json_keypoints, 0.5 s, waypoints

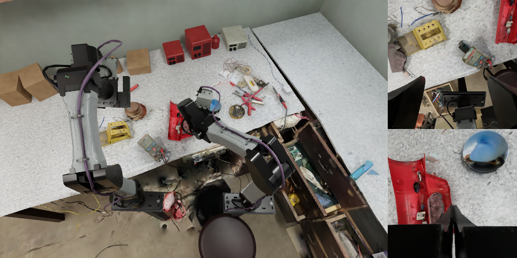R 347 -13 116, 81 -4 -59, -15 -98 -15, 0. L 277 272 299, 47 0 -88, 0 -100 0, 87. Camera -132 -20 913, 46 2 -89, 2 -100 -1
{"right": {"points": [250.3, -8.1, 186.3, 348.8, -3.0, 117.2, 345.7, -22.5, 114.2]}, "left": {"points": [219.7, 272.0, 405.1, 276.4, 218.6, 299.3, 276.9, 325.6, 299.6]}}

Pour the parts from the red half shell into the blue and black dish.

{"right": {"points": [236.8, -3.6, 151.0, 331.9, 37.6, 82.9, 329.7, -24.2, 71.4]}, "left": {"points": [219.6, 272.0, 405.1, 276.3, 218.5, 299.4, 276.8, 325.5, 299.6]}}
